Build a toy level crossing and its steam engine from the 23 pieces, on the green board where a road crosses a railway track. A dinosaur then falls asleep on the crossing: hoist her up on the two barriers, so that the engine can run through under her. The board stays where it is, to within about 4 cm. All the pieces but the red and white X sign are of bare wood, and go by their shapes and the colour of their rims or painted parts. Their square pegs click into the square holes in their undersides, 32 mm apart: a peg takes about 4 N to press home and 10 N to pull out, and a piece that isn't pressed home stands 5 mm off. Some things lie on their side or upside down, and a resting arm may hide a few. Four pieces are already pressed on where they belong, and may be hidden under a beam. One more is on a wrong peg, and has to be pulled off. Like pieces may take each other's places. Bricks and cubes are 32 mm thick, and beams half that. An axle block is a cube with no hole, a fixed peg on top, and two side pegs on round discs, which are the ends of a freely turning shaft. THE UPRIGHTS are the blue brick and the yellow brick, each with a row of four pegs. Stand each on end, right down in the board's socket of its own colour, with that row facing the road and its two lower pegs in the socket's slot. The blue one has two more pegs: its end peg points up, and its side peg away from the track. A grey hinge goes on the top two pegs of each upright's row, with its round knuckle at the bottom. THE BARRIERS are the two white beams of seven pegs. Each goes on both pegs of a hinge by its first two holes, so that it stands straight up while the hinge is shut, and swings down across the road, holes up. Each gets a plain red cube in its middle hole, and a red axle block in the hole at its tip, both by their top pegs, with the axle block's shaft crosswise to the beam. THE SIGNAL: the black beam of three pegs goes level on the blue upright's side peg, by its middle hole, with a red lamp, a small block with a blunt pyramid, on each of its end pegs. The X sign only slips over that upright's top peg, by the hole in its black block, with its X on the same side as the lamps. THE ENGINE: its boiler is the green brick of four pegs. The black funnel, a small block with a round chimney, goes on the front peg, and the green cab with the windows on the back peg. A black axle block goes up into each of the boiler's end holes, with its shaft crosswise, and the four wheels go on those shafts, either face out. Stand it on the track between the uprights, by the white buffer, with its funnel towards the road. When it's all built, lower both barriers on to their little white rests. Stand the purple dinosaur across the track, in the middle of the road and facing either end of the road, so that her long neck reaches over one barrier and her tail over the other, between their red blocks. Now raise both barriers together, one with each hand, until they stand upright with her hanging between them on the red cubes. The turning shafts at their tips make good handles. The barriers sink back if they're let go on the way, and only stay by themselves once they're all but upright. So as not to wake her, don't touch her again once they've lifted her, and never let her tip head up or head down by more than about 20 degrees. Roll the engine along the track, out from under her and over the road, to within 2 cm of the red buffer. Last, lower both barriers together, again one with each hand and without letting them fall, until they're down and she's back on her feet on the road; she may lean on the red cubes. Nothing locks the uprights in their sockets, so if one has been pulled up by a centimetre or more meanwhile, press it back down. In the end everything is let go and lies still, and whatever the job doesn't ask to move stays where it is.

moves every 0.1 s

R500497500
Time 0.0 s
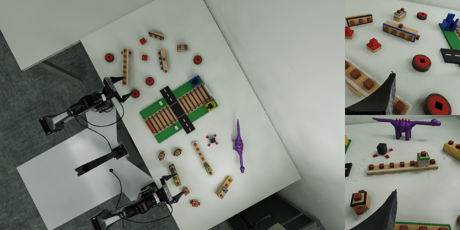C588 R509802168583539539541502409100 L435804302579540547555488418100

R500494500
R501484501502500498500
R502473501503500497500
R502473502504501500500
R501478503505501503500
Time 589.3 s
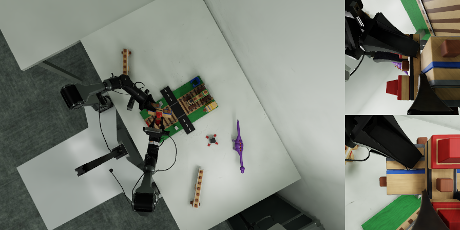C588 R480801258515534593599500484031 L474798269568549445512566574031

R500506499497500501490 L497492488496504498490
R499506499497500501490 L497492488496504498490
R499506499 L497491488496504498490
R499506499 L497492488496504499490
R499506499 L497492489496504499490
R499506499 L497492489496504499490
R500506499 L497492489496504499490
R499505499 L497492489496504499490
R499505499 L497492489496504499490
R499505499 L497492489496504499490
R499506499 L497492489496504499490
R499506499 L497492489496504499490
R499505499 L497492489496504499490
R499505499 L497492489496504499490
R499503497 L498494492497503499490
R498501496 L498496495498502500490
R497500495498499500490 L499498497499501500490
R497498494 L499499499
R497496494500499500490 L499501501500500500490
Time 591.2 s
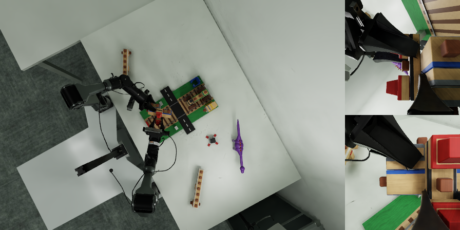C588 R480801257515535592599500484031 L474798269568549445512566574031

R497494493 L500501502
R497495494 L500502502
R497496495 L500502503
R498497496 L500503504
R498498497 L500503504
R498498497 L500503504
R498498497 L500503504
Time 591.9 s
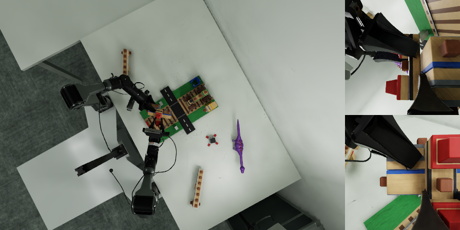C588 R480800256515535592599500484031 L474797268567548443513567573031

R498498497 L500503504
R498499498 L501504505
L501504505502498501490
L501504505502498501490
L501503505502498501490
L501503505
L501503504
L501503504
L501503504
R502500503 L501502504
R503501505501501500490 L501502503
R502501505501501500518 L501502503
R501500505501501500518 L501502503
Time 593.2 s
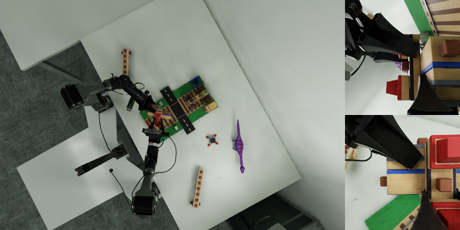C588 R479801256514536592599501484039 L474798268567549444513567573031

R501499505501501500515 L501501503
R502499504
R502499504 L499497497
R502499504 L499497497
R502499504 L499497497
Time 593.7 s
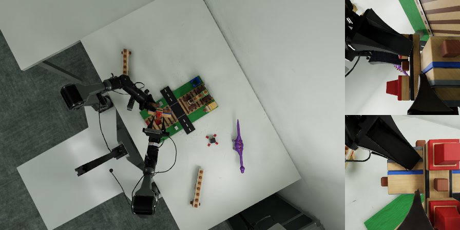C588 R480800256515535592599501484047 L474799269568550446511566575031

R499498494 L499497497
R496496483500499499500 L499497497
R494492472 L500498498
R494490466
R495491470 L507492507501500498490
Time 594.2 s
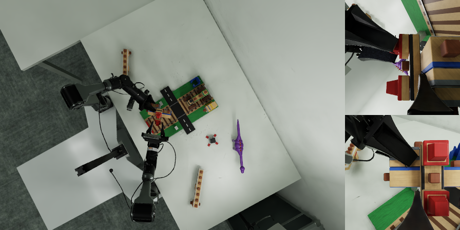C588 R478797249515533593599500484047 L474798269567549445513566574031

R496496475 L514486515503501497490
R497500484497500500500 L521480525507503495490
R497503490497500501500 L524479530511505494490
R498504494497500501500 L518486524509504496490
R498505495 L515489522512506497490
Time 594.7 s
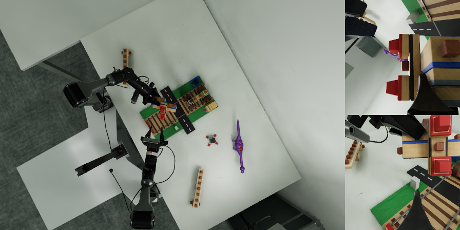C588 R478795245515533593599500484047 L481791278569549447521557579031

R498505495 L515491522516509496490
R498504495 L515492522519512496490
R499504496 L514494520521513496490
R500502498 L512497517521514496490
L510499516522514497490
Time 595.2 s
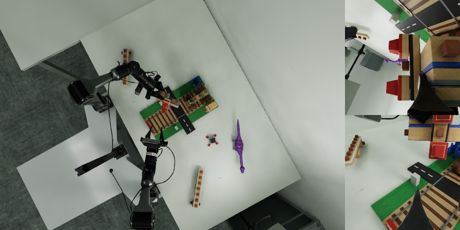C588 R478796244515535592599500484047 L486787286563559449537535586031

L510501515522515497490
L509502514522515497490
L509502514522515497490
L509502513522515497490
R504492500501503500500 L510502513522515497490
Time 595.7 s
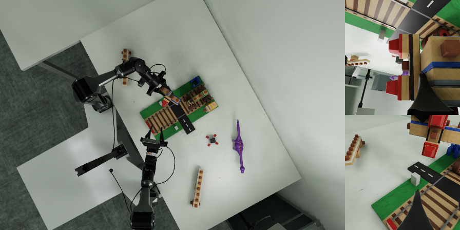C588 R478796244515535592599500484047 L489788291554571455555510583031

R509485501502506501500 L510503513521516497490
R519485513503510502500 L509503512520515497490
R525488526504512503500 L509502512518513497490
R526493531504512503500 L508501510516511497490
R528502532504513503500 L509501510515511497490
